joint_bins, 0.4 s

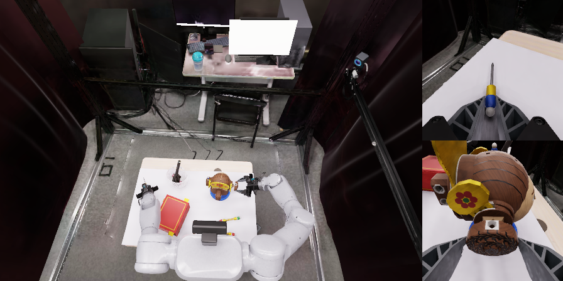R joints -46 -46 17 -54 40 -17 56, 442 -146 161, 14 82 -55, 99 -16 0, 58. L joints -95 73 85 -54 -27 9 12, 469 450 33, 69 39 -61, 49 -87 0, 11. Camera -105 -16 1518, 54 3 -84, 4 -100 -1

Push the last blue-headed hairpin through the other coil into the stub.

128 128 128 128 128 128 128 53 133 127 126 116 127 136 131 0
